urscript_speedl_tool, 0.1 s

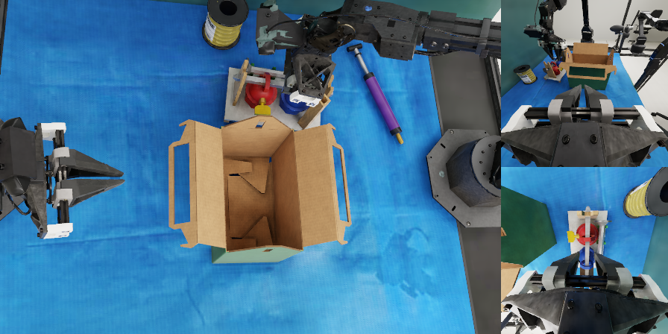R 238 782 423, -17 98 1, 8 0 100, 29. L -49 701 196, 96 24 16, 16 0 -99, 1. Camera 892, 20 93 30, 98 -21 0

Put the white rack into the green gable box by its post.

speedl(in_tool([0.003, 0.001, 0.032, 0.00, 0.00, 0.00]), a=5) # right
rq_move(118) # right
speedl(in_tool([0.000, 0.000, 0.000, 0.00, 0.00, 0.00]), a=5) # left
rq_move(246) # left
